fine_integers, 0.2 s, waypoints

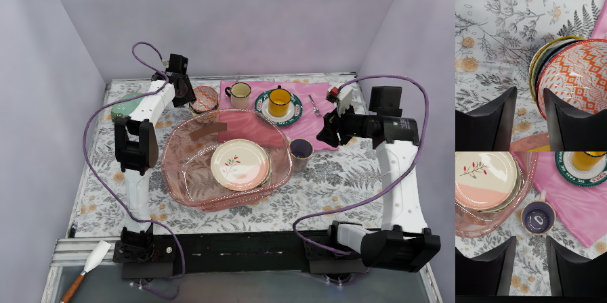R 270 -247 282, 57 58 -59, 71 -71 -1, 33. L 535 188 119, 57 1 -82, 26 -95 17, 32. Camera -208 18 982, 51 1 -86, -1 -100 -2
26999,-24718,28245,-23272,-9572,-11827,3335,53510,18844,11914,28830,4637,9009,3154

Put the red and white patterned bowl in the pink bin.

27016,-24728,28220,-23337,-9536,-11923,3414,54104,18277,12392,28416,4466,9691,3166
